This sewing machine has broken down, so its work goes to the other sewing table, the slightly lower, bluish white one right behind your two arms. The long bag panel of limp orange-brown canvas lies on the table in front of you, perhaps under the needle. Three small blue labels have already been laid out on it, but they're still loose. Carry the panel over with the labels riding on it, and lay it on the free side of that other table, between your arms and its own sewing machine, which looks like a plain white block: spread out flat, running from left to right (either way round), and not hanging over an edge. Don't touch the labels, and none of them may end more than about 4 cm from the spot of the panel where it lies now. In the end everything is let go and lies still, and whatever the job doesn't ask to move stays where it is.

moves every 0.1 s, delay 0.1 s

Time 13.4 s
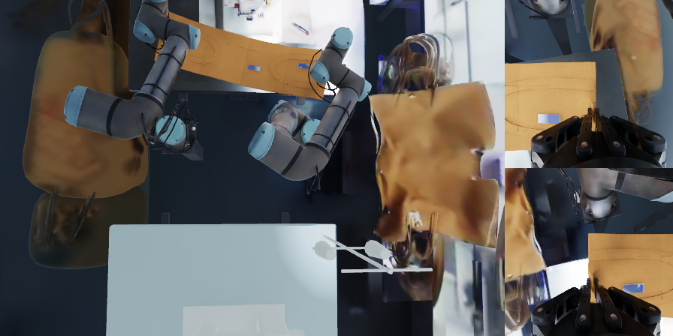C585 R605827370515599496404516522009 L420828412485599504404485522009

R436452470500510500491 L451451537500510500491
R437452468500511500491 L454451536500510500491
R439452463500511500491 L459451533500511500491
R442451460499511500491 L463451530500511500491
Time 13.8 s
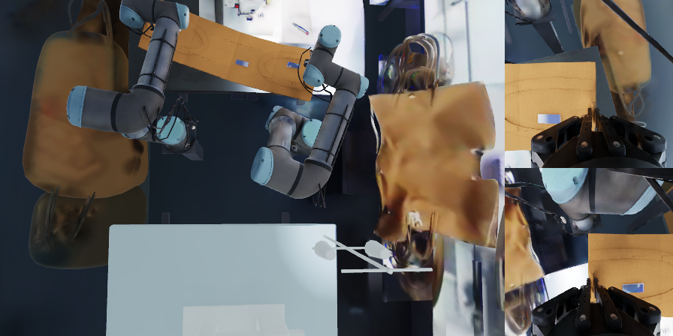C585 R589816364515599495406516530009 L408816420486599505406485530009

R445451455499511500491 L468451524500511500491
R449451451500510500491 L472451519500511500491
R452452447500510500491 L476452513500510500491
R456452444500510500491 L480452507500510500491
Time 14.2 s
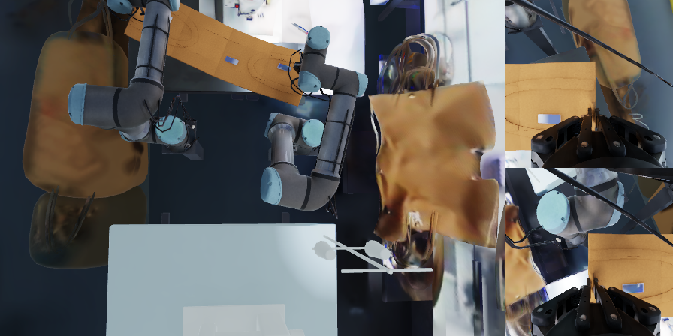C585 R576804354514599493409516538009 L400804426486599506409485538009

R460452441500509500491 L484452501500509500491
R463452439500509499491 L487451497501509500491
R466452437500509499491 L491451492501509500491
R468452436500509500491 L494450489501509500491
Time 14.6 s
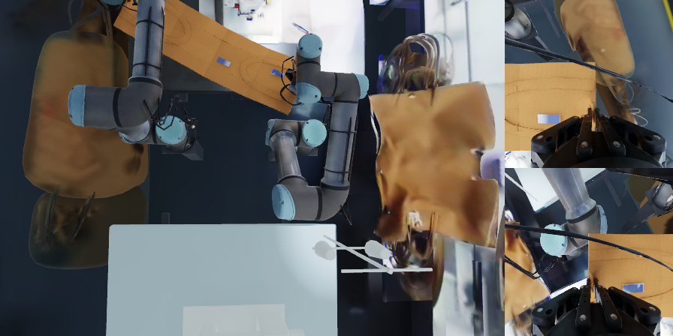C585 R565792341514599492412516545009 L396793427486599507412485545009

R471452434500508500491 L497450485501508500491
R474452433500508500491 L499450482500508500491
R477452432500508500491 L502450479500508500491
R480452431500508500491 L505450477500508500491
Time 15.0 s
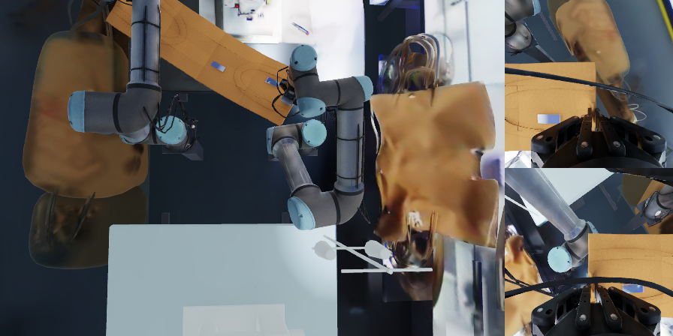C585 R558781326513599491416516551009 L395782424487599508416485551009

R483452430500508500491 L508451475500508500491
R485452430499507500491 L511451473501508500491
R488453430499507500491 L514451471501508500491
R490453429499507500491 L516450470501507500491
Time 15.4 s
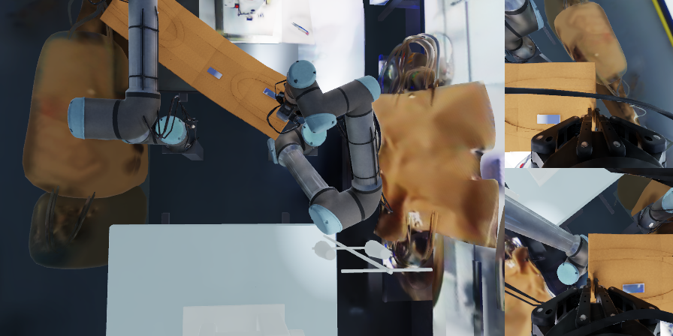C585 R553769309512599491419516557009 L397770418488599509419485557009

R493453429500507500491 L520450469500507500491
R495452429500507499491 L523450468500507500491
R498452428500507499491 L527450468500507500491
R501452428500507499491 L530451467500508500491
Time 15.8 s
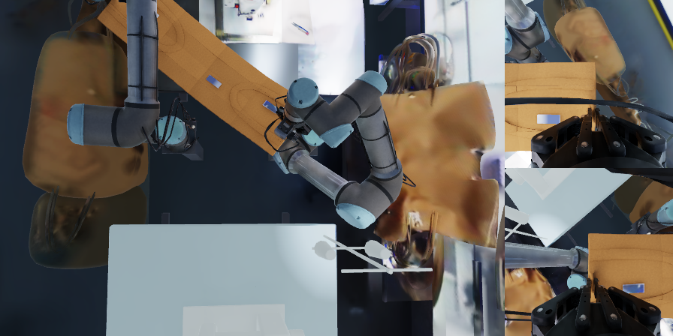C585 R550758292512599490422515561009 L401759410488599510422485561009

R504452428499508500491 L534451468501508500491
R507452428499508500491 L537451468501508500491
R509452429499508500491 L541451468501508500491
R511452429499508500491 L544451468500508500491
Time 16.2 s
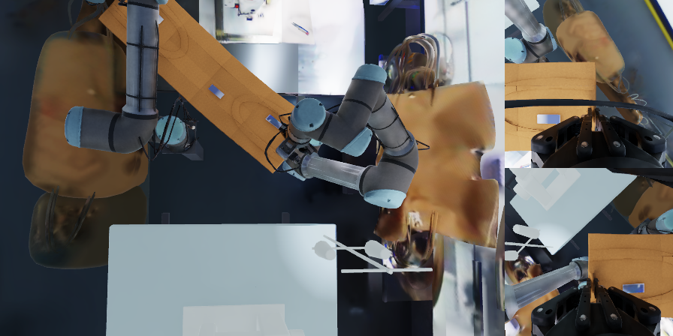C585 R550746275511599489426516566009 L409747402489599511427485566009

R512454431500508499491 L546452470500508500491
R513456433500508499491 L546454471500507500491
R512459438500507499491 L544457473500507500491
R512462443500507499491 L541460475500506500491
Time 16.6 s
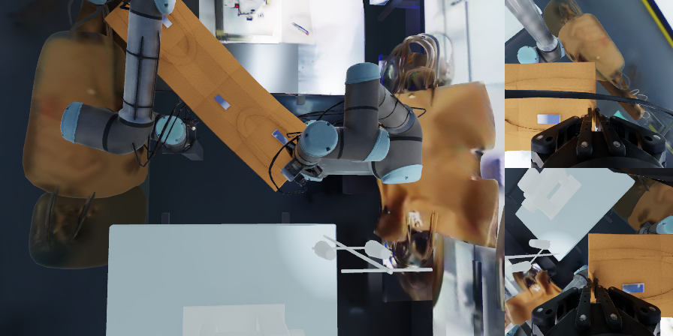C585 R552735259510599488431516571009 L420736395489599511431485571009

R510467450500506500491 L536465478501506500491
R509472456500505500491 L532470481501505500491
R507477464500504500491 L526476485501504500491
R505482471499503500491 L521480488500504499491
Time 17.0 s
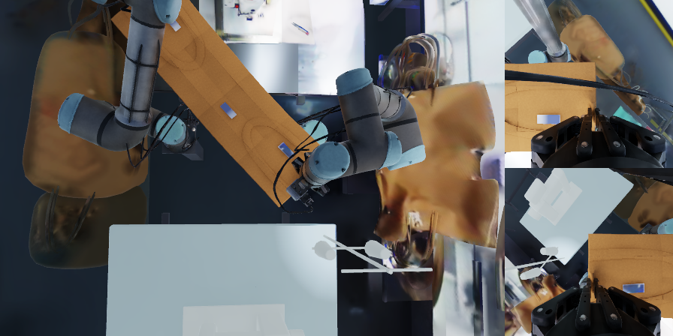C585 R555727247510599488435516574009 L429727389490599512435485574009

R503488480 L514486492
R502492487 L509491495
R501496493 L505495498
R500498496 L503497499
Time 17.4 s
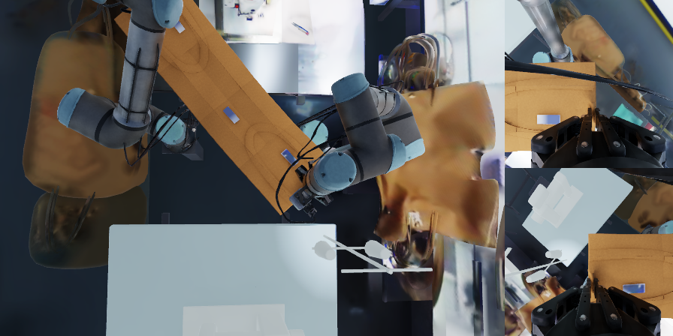C585 R555723241509599487436516575009 L433724387491599512437485576009

R500499498 L502498500
hold
hold
hold
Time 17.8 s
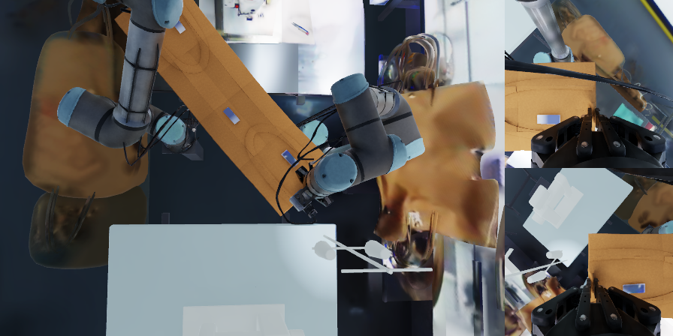C585 R556723241509599487436516575009 L433723386491599512437485576009

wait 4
R501502494 L503502496
R501503488501501500491 L506503493
R502504484 L508504490500501501491
R502505481500502500491 L510505488
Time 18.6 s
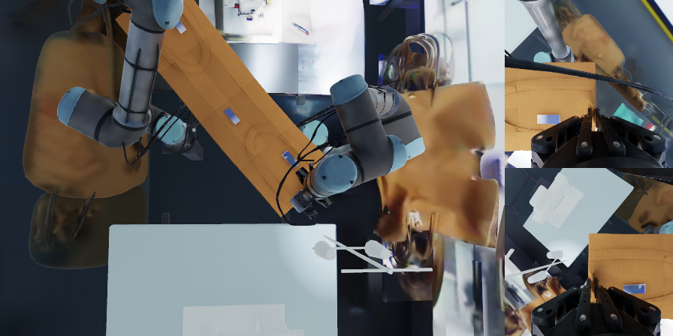C585 R556723239510599487437516576009 L434723386491599512437485576009

R502505479 L511506486500502501491
R502506478500502500491 L512506485
R503506476 L512506484
R503506476500502500491 L513506484500502500491
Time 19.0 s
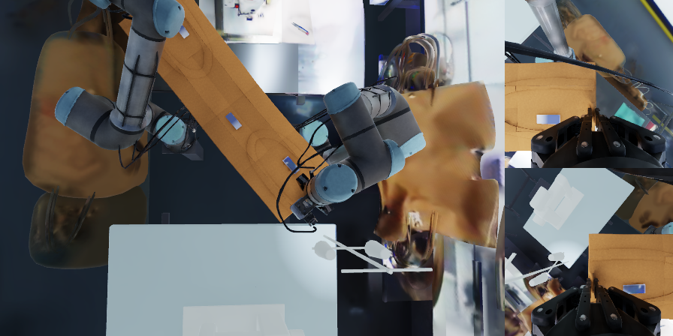C585 R556724235509599487438516576009 L437724383491599512438485577009

R503506476 L513506484
R503506475500502500491 L513507484500502500491
R503506476 L512507484
R503506475500503500491 L512507484500502500491
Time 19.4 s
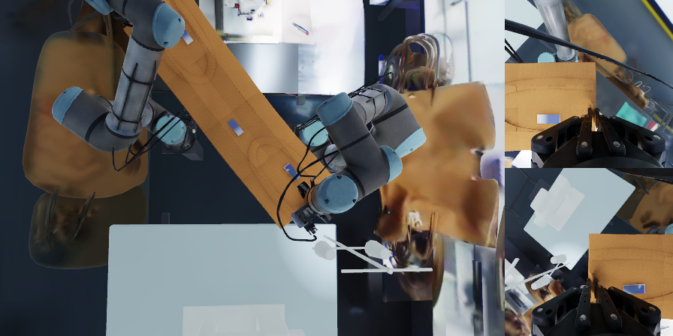C585 R557725229509599487439516577009 L440726379491599513439485578009

R503506476 L512506484
R503506475 L513506484500503500491
R503507475500502500491 L513506484
R502507475 L513507483
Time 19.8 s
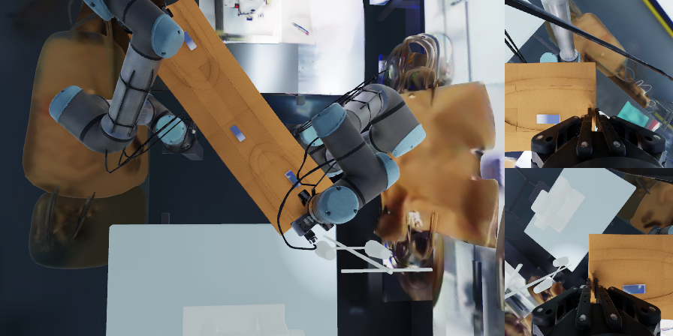C585 R558727223509599487440516579009 L443727375492599513440485579009

R502507475500502500491 L513507483
R502506476 L512507483500502501491
R503506476500503500491 L512507484
R503506476 L512506484500502500491
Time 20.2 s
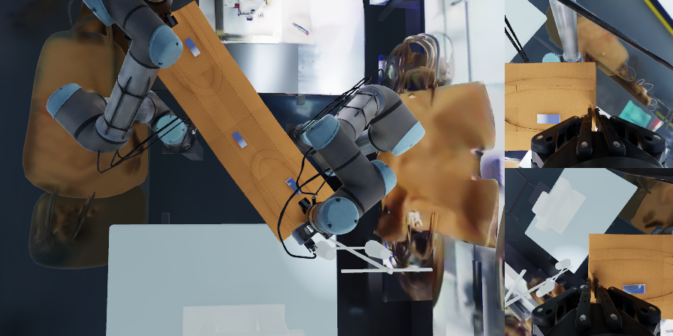C585 R558728217509599486441516579009 L446728371492599513441485580009

R503506476 L512506483500502500491
R503506476 L512506483
R503507476500502500491 L513506483500502500491
R502506476 L513507483
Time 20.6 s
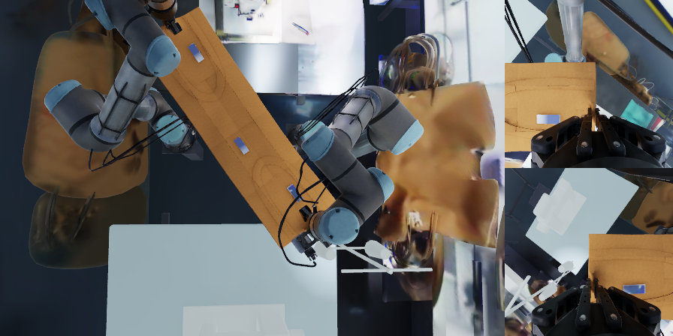C585 R559729212509599486443516580009 L449730367492599513443485580009

R502506475500502500491 L513507483500502500491
R502506475 L512507482500502501491
R502506476500502500491 L512506483500503501491
R503505476 L512506482
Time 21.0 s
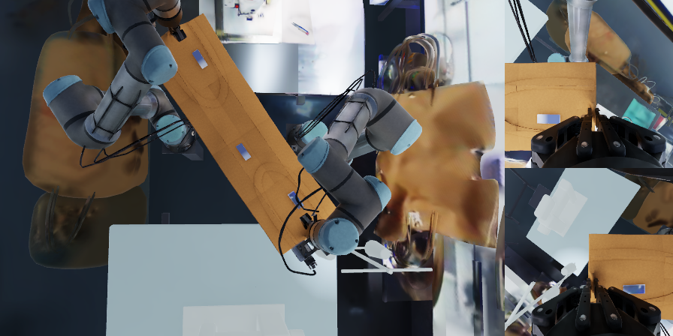C585 R559731206509599486444516581009 L452731363492599513444485581009

R503505476500502500491 L512506482
R504505476 L512506482
R504505476500502500491 L512506482500502500491
R504505476 L512506482
